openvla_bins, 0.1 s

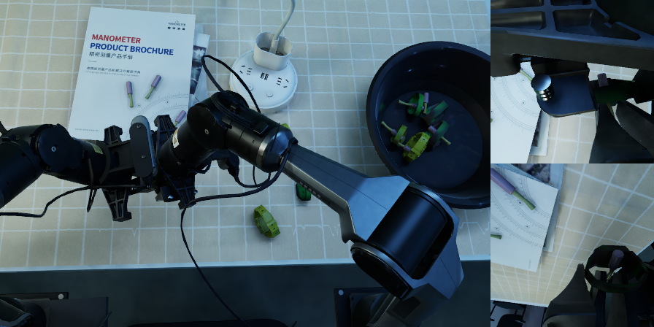R -140 21 757, -49 35 80, 31 93 -22, 61. L -159 28 755, 43 21 88, 18 93 -31, 18. Camera 851, 9 -31 -95

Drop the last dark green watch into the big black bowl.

128 128 128 128 128 128 129 129 126 128 131 129 128 47
